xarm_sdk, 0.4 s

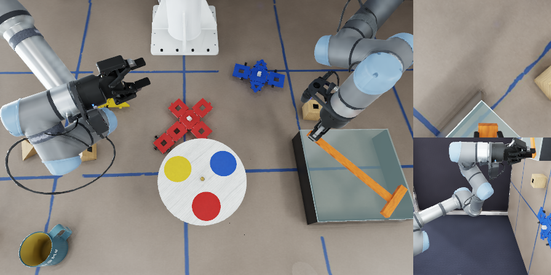R 414 -96 273, -41 91 0, 0 0 -100, 72. L 521 392 96, 0 0 -100, -67 74 0, 22. Camera 846 8 819, -41 7 -91, 5 100 5
right.set_servo_cartesian([414.5, -96.4, 273.3, -90.1, -0.1, 24.5])
right.set_gripper_position(700)
left.set_servo_cartesian([521.3, 392.5, 96.0, -180.0, -0.3, -138.1])
left.set_gripper_position(210)

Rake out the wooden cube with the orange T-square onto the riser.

left.set_servo_cartesian([516.4, 395.2, 125.6, -180.1, -0.3, -137.0])
left.set_gripper_position(576)
